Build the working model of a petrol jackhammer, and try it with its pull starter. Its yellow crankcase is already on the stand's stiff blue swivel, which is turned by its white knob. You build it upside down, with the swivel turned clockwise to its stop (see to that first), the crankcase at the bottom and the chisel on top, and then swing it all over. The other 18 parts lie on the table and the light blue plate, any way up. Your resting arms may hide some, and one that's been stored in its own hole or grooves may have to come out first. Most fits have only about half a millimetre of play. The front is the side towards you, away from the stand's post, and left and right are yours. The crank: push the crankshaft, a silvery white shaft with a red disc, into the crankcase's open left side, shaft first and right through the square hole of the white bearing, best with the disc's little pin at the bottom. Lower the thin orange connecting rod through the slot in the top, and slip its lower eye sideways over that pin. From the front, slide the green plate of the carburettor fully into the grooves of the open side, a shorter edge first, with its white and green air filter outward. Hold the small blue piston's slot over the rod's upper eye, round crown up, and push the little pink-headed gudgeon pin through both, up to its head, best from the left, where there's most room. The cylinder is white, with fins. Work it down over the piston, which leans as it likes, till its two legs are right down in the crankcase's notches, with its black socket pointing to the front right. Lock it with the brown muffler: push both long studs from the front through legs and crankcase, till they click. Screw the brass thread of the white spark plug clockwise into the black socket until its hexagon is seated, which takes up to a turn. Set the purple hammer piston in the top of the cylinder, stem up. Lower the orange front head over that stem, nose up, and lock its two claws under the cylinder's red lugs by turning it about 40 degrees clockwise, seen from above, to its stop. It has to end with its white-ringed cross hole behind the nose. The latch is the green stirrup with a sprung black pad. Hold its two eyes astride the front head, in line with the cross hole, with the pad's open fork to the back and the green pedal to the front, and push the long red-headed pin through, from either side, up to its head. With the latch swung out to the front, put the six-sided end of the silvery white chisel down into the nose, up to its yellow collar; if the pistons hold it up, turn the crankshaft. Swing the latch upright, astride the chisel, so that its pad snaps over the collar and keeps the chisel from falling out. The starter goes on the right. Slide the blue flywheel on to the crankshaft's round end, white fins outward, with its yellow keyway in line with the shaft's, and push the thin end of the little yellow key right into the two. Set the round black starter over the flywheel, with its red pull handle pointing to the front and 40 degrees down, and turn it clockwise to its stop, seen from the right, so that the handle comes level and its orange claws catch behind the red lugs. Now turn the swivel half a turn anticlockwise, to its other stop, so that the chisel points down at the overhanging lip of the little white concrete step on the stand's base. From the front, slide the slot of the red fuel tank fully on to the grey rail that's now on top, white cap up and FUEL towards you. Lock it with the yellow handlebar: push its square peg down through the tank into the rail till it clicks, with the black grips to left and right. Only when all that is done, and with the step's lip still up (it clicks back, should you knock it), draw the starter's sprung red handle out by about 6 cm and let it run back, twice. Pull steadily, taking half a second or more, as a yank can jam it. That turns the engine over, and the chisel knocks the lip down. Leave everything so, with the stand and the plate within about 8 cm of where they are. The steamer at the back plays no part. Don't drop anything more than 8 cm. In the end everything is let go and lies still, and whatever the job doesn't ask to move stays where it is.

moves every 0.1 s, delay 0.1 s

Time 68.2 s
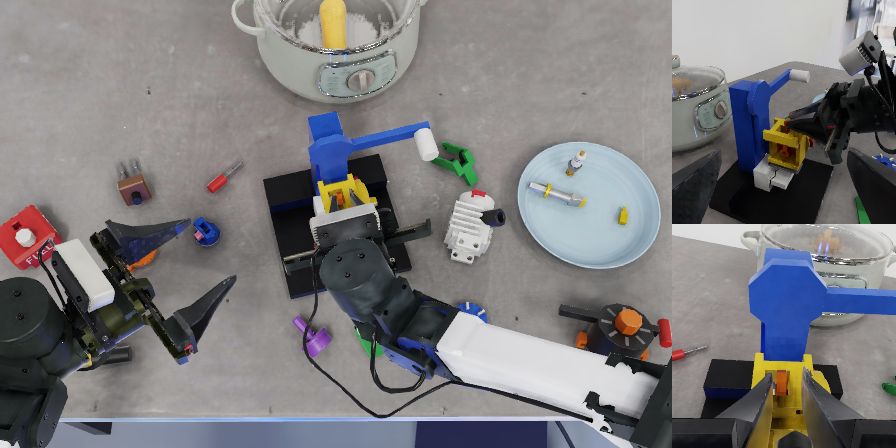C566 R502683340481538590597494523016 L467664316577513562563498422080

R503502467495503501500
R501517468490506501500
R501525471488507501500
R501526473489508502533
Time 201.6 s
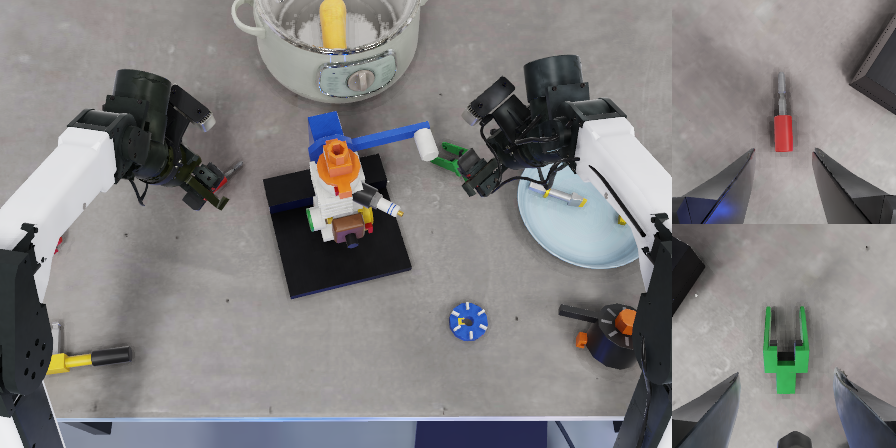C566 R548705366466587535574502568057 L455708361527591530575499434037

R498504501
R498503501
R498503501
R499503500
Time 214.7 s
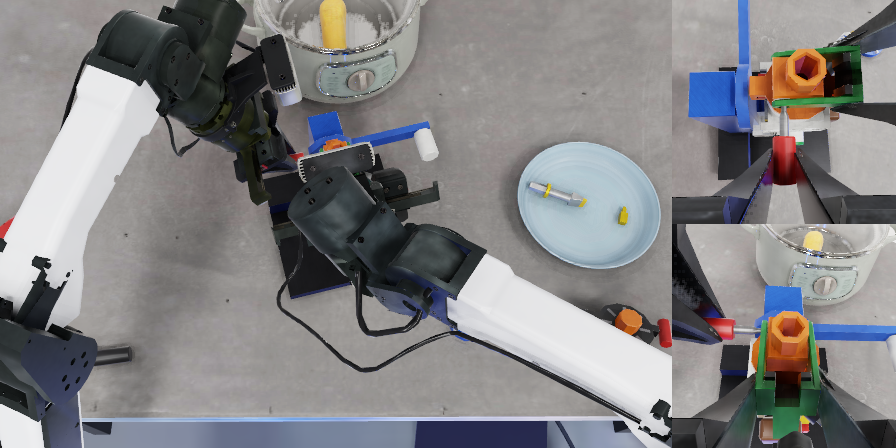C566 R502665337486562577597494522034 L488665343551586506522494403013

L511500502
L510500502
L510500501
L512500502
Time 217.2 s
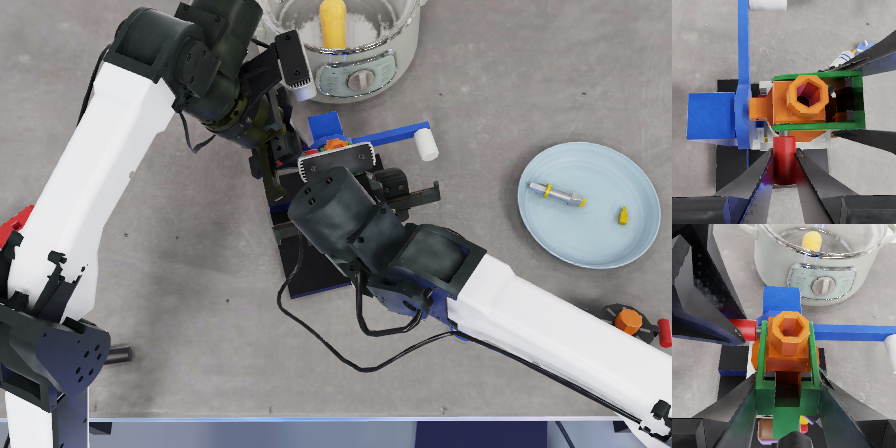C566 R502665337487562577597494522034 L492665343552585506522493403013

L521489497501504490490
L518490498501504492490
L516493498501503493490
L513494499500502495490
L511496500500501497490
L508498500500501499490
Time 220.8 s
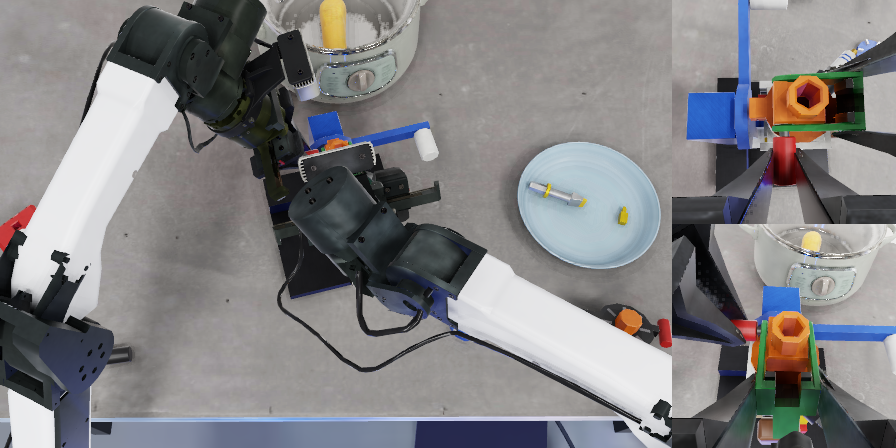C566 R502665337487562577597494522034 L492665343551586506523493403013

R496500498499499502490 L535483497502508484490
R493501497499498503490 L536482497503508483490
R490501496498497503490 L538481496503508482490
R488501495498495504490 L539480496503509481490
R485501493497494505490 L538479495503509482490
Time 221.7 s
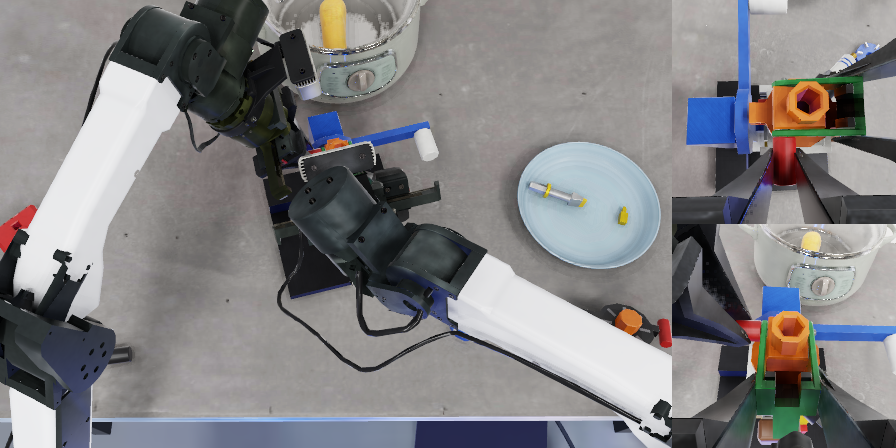C566 R502665337487562577597494522034 L493665344552585506523493403013

R481501492497493506490 L541477495503509480490
R481501492497493506490 L540478495503510480490
R481501492497493506490 L540478495503510480490
R482501492497493506490 L540478495503510480490
R482501492497493506490 L541478495503510480490
R481501492497493506490 L541477495503510480490
R485501494497494505490 L532482496502507485490
R489501495498496504490 L525486496501506488490
R491501496499497504490 L519489497501505490490
R491501496499497503490 L520489497501505490490
R492501497499497503490 L516491497501504492490
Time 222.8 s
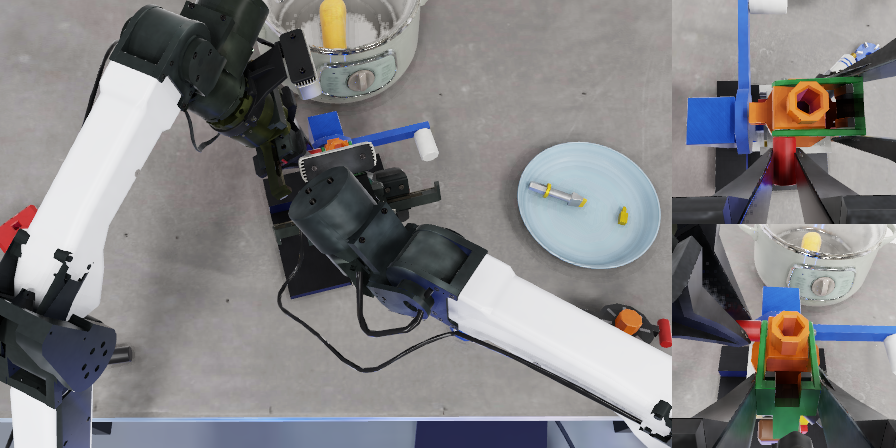C566 R502665337487562577597494522034 L493665344552585506523493403013

R494501498499498502490 L512493498501503494490
R495501498 L509495498501502495490
R497501499500499502490 L507496499500502496490
R498501499 L505497499500501498490
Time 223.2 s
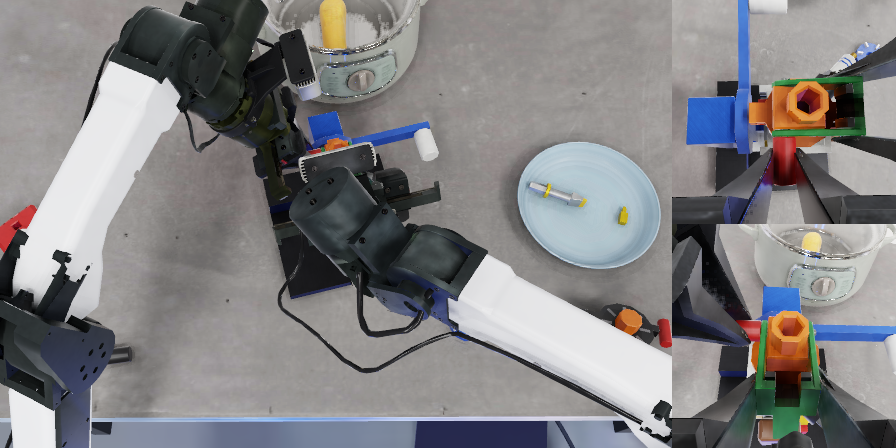C566 R502665337486562577597494522034 L493665344552585506523493403013

R499500500500500501490 L502499499500501499490
R500500500 L500500499500500500490
L500500499
hold
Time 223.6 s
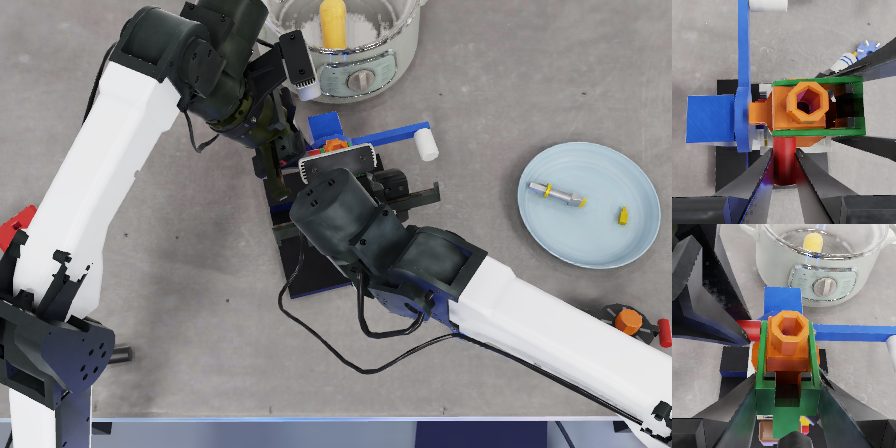C566 R502665337486562577597494522034 L493665344551586506523493403013

hold
L501499500500500500514
L501499500499500500510
L500500500499500500507
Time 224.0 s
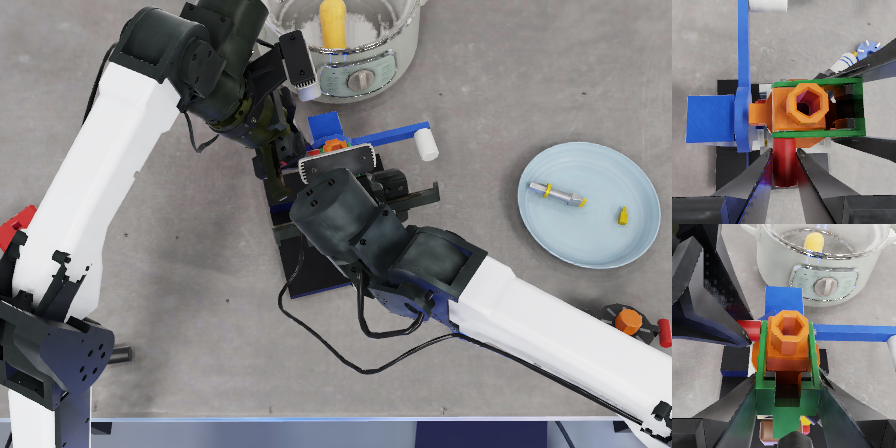C566 R502665337485562577597495523034 L493665344552585506523493403019

R503500501 L497501499
R503500501 L497500500
R503500501 L497499500
R503500501
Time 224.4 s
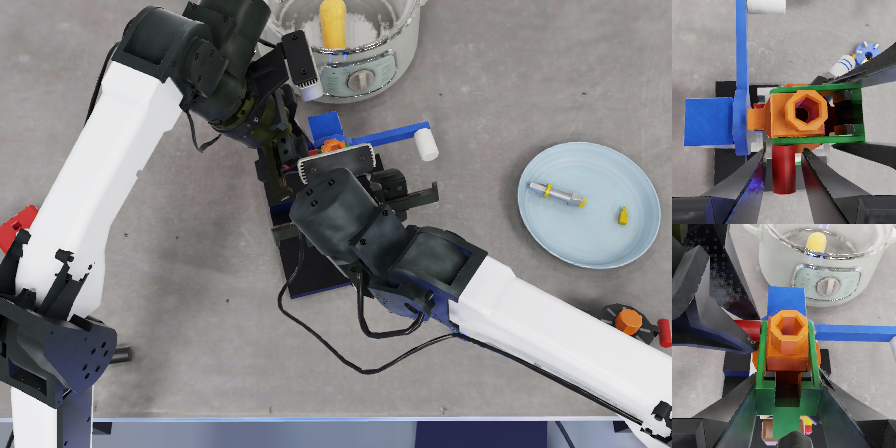C566 R502665337485562577597495523034 L493665344552585506523493403023

R502500501
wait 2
L497495500501499500500
L495491500
L494488500502499500500
L495491500
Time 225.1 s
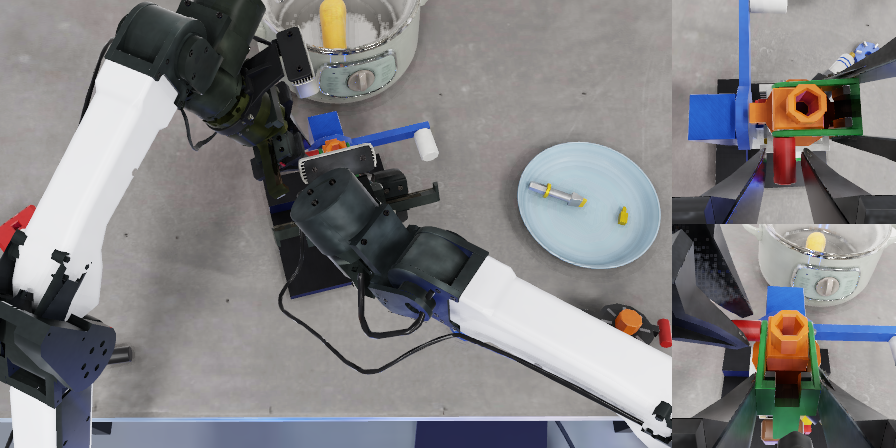C566 R502665337485562577597495523034 L492663344552585506523493403023

L496494499502499501500
L495493500
L495492500
L494492501502499501500
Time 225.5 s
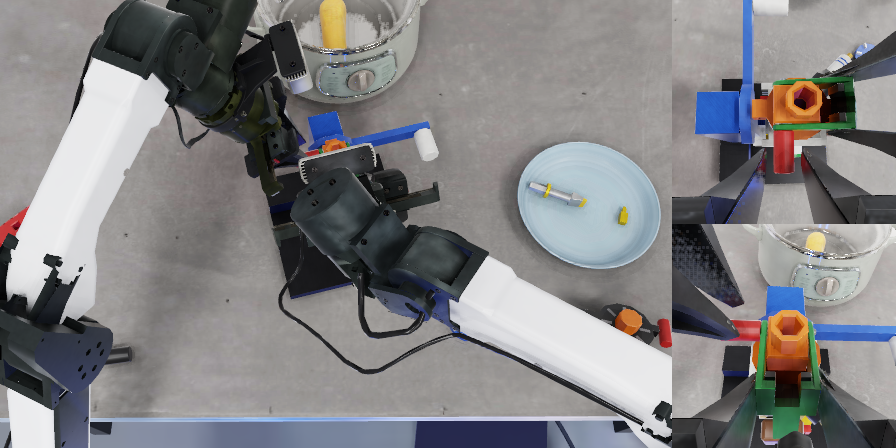C566 R502665337485562577597495523034 L491660343552585508524494403023

L494493501502498501500
R501500500500501500514 L496496501
R501500500500501500514 L497498500
R501500500500501500512 L498499500
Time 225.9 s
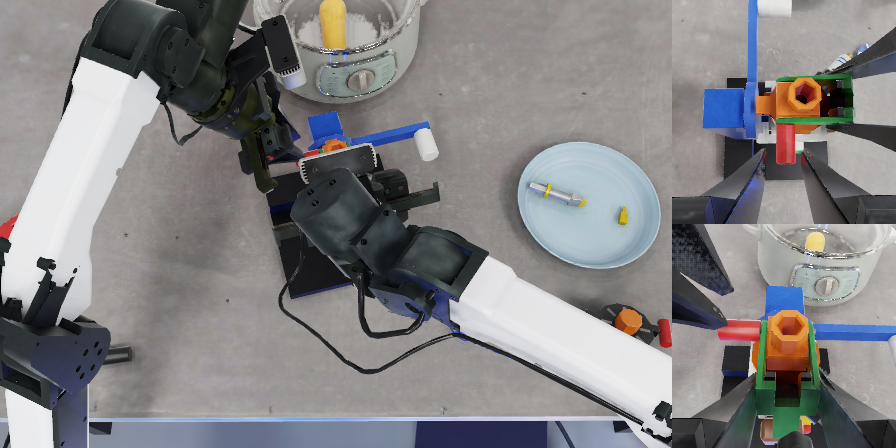C566 R502665337485562577597495523040 L489659343551585509525495403023

L499498502
L499498502
L499499502
hold
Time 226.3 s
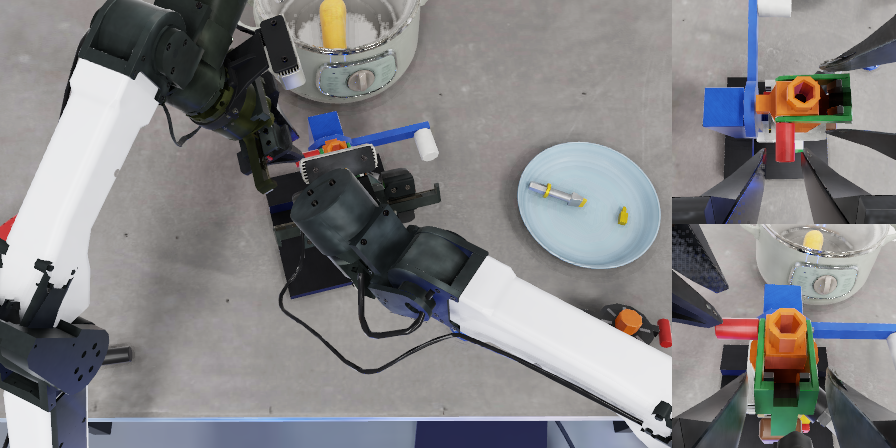C566 R502665337486562577597495522047 L489659343551586509526495403023

hold
hold
hold
hold
R503490488 L499496502502498497540
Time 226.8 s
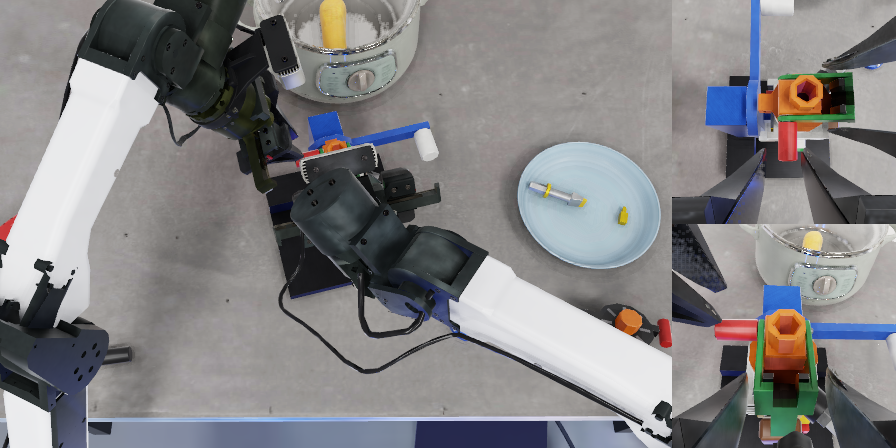C566 R502665337486562577597495522047 L489658343551586510526496403023

R507480475 L498493505503495495540
R530481478494507503500 L496487507506491489540
R552490489488515504500 L494485508508489485525
R563507502482524507473 L491483506509488483513
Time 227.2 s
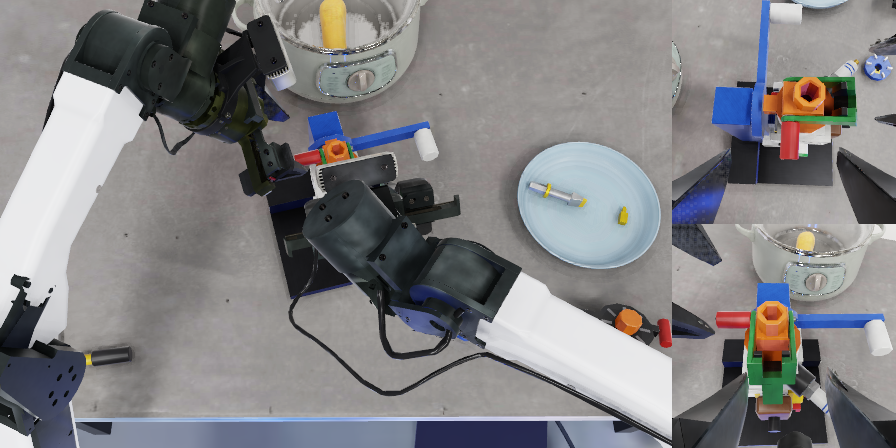C566 R512658331490565575599499514047 L487656344557580520534499406076

R560516508480527510473 L491484504510488482500
R550523516480531513484 L489488498510489482500
R540526521481533514500 L489490495510490481500
R534530523482534515500 L487493490510491481500
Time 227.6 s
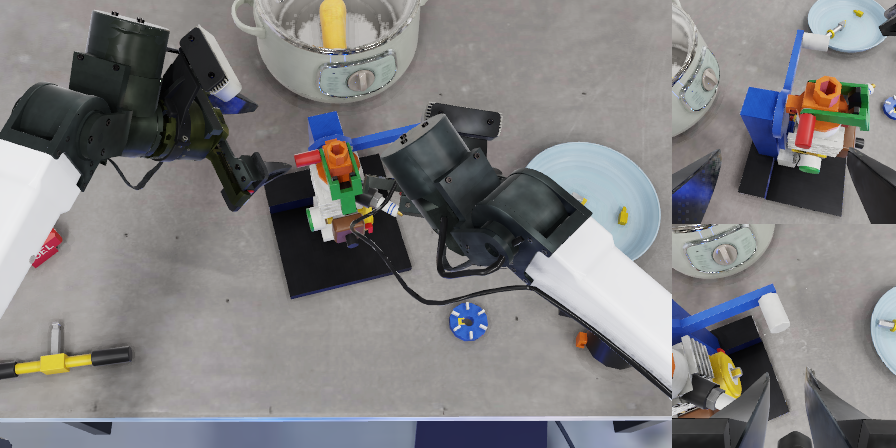C566 R530663337505579561597510479020 L482654343566566536547501412079

R533531524483535516500 L486495486511492481500
R534530523484536516500 L485498480511493482500
R536530521485536515500 L485500477511493482500
R538529517486536514500 L485505473511494482500
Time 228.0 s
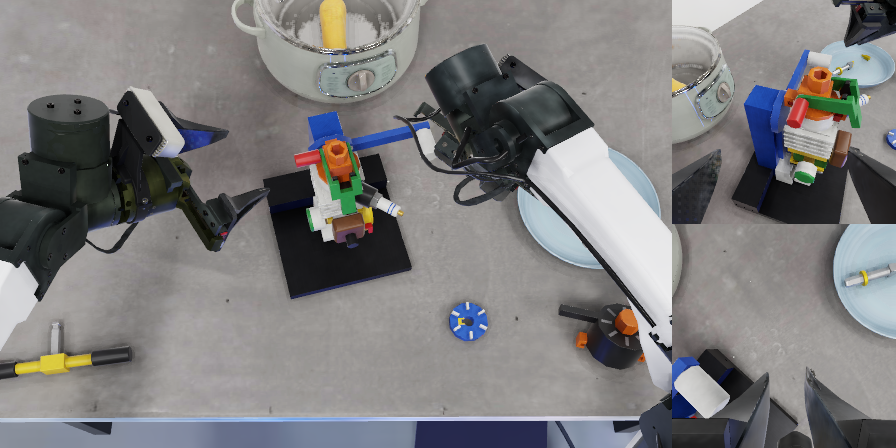C566 R544675349512592537570519431020 L475656334573544552558499419079

R538529514486537514500 L484508471511495483500
R539529511486537513500 L485511468511497484500
R540529509486538513500 L487512467511498485500
R541528506487538512500 L491509474509499489500
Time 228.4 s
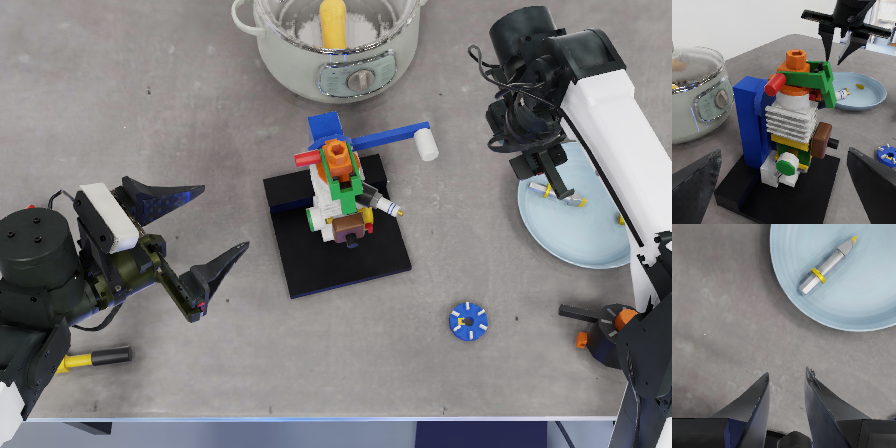C566 R559686357509598517528514405020 L469663321577523560562497421079

R542528504487538512500 L494505481507500492500
R541529500486538512500 L497500490505500495500
R541531498486539512500 L499498496503500498500
R528536495489529509500 L500496500
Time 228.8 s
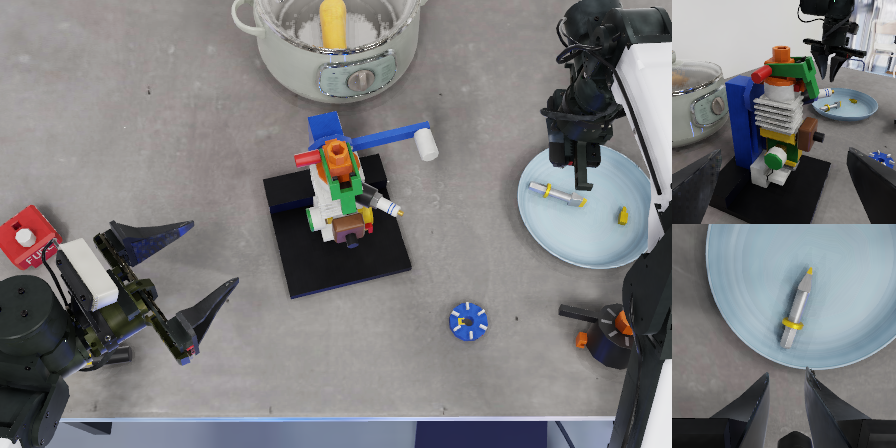C566 R574695360501600503485503401020 L468665316578514561562497422079

R515540493492518506500 L499498500
R503526495496508504500 L499498500
R500511497498503502500 L500498500
R500502497
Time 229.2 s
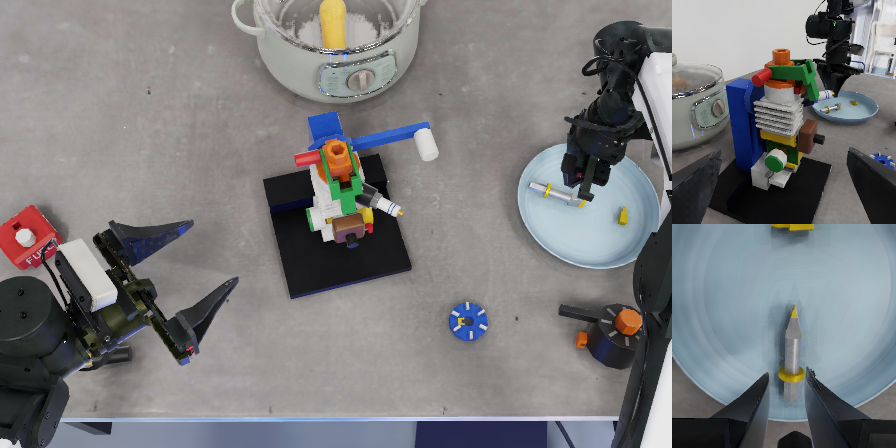C566 R580706360494600496464495407020 L468665316578514561562498422080

R499501496
R499501496
R499501496
R499501495
R500501497
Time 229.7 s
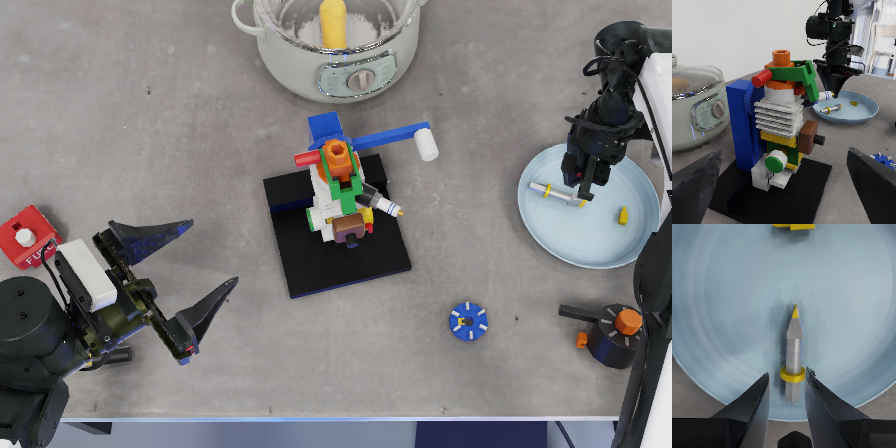C566 R580706359494600496464494407020 L468665316578513561562498422080

R500501498
hold
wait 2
R499509499497500501500
R499516498495500502500
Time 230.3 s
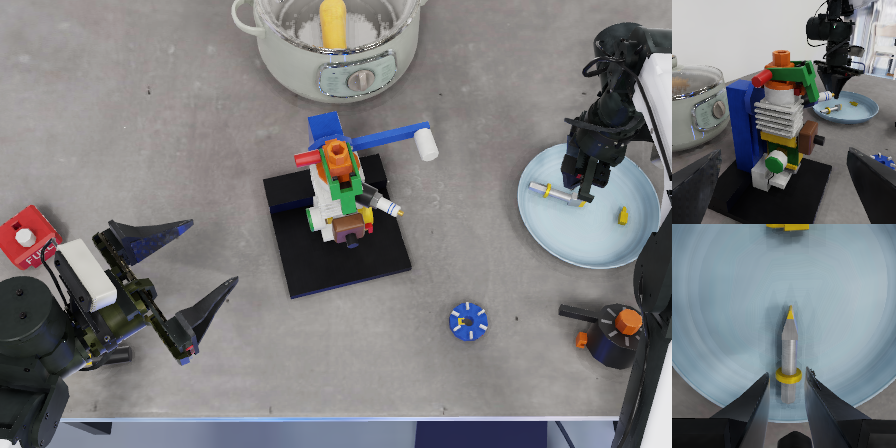C566 R580707359494600495464493407020 L468664316578513561562498422080

R498519498495499502500
R499511499497499502500
R499508500
R499508500
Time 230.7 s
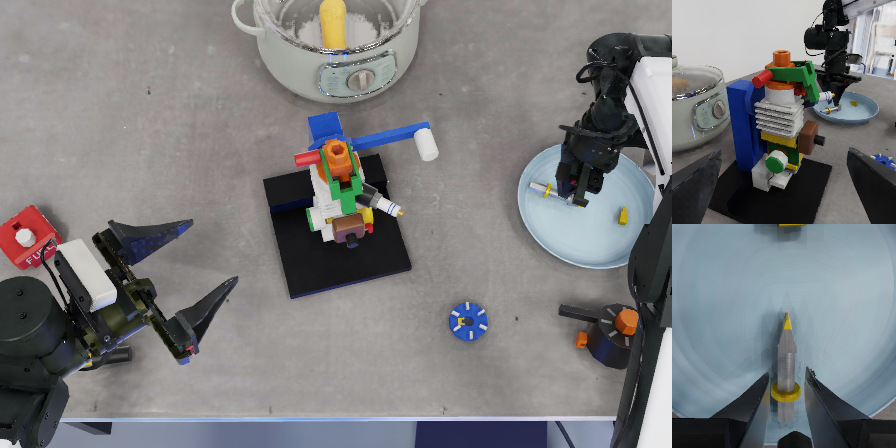C566 R579712358491599489464487408020 L468664316578513561562498422080

R499510500
R499509501
R499507501
R499508500
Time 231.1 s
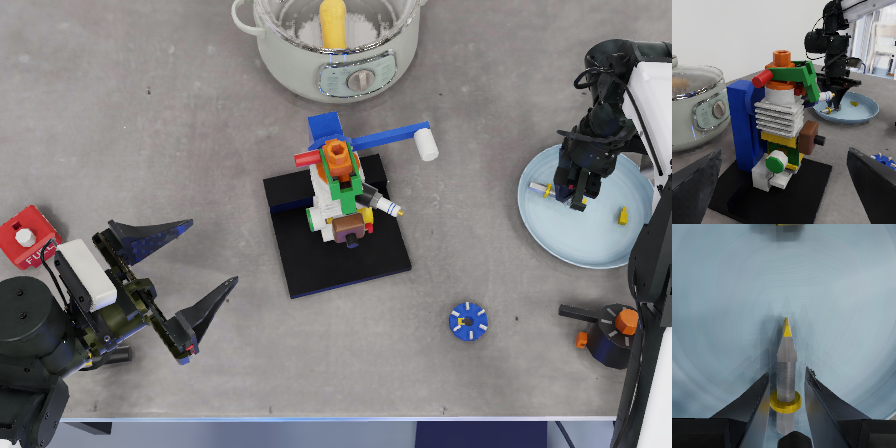C566 R579715358491599489464487408020 L468664316578513561562498422080

R499509500
R498507500
R499503502
R499502501
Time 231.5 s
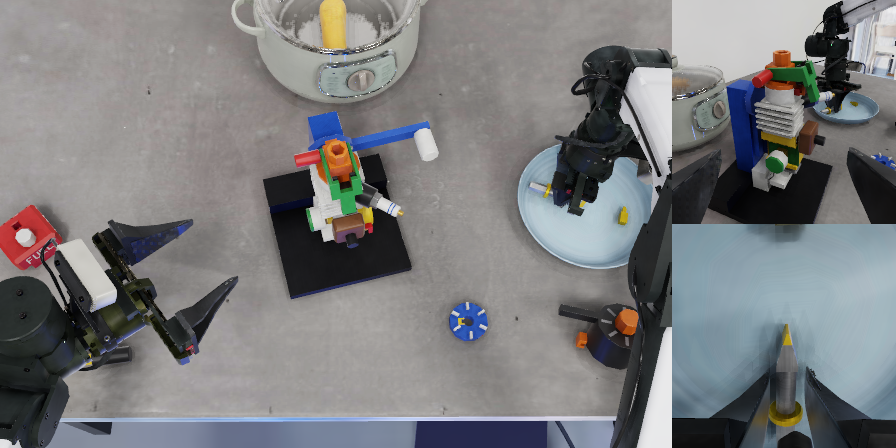C566 R579717357491599489464486408020 L468664316578513561562498422080

R499501501500500500479
R499501501500500500479
R499501501500500500489
R499501501500500500489
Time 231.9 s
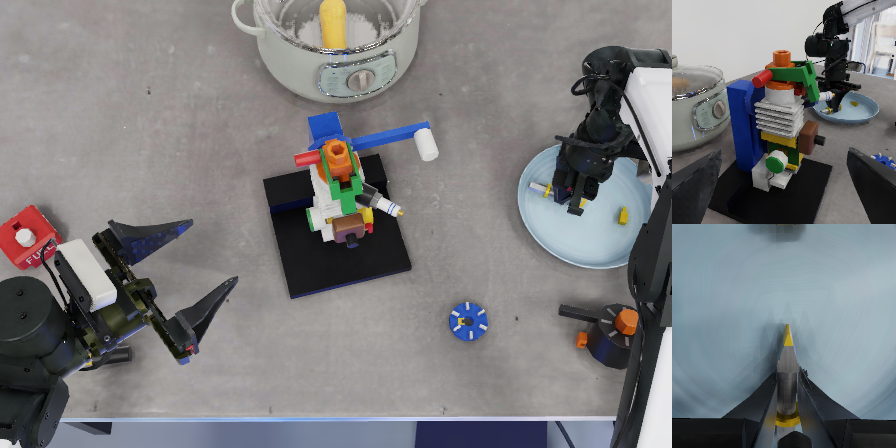C566 R579717357491599489464486408011 L468664316578513561562498422080

R499501501500499500489
hold
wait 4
R498484502502498500490
R497469504503496500490
